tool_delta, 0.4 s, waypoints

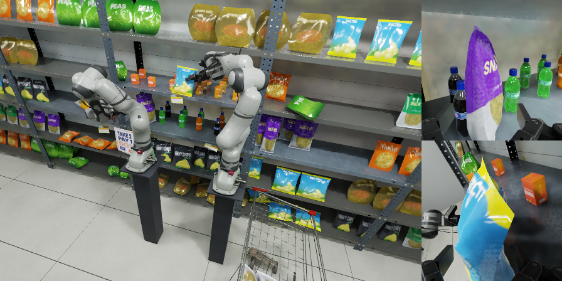R -129 548 1611, -82 46 34, 52 37 77, 83. L -622 847 1675, 73 14 67, 68 0 -73, 83. Camera 1415, 4 56 83, 100 -6 0

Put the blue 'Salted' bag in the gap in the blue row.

R502501508500500500498 L500500500500500500501
